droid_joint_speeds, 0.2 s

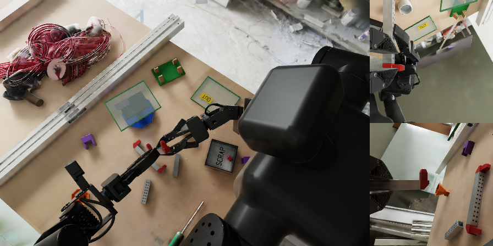R joints 18 -21 37 -135 -158 -14 -31, 276 132 204, 39 90 -17, -89 32 -33, 18. L joints -34 91 -47 -118 106 48 -48, 273 163 277, -10 -96 -26, -42 -20 89, 24. Camera 137 185 964, 17 -22 -96, -79 -62 0

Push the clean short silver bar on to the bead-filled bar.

[0.02, -0.01, 0.01, -0.01, 0.01, 0.01, 0.02, 1.00, 0.05, 0.19, -0.07, -0.08, -0.62, -0.31, -0.14, 0.59]
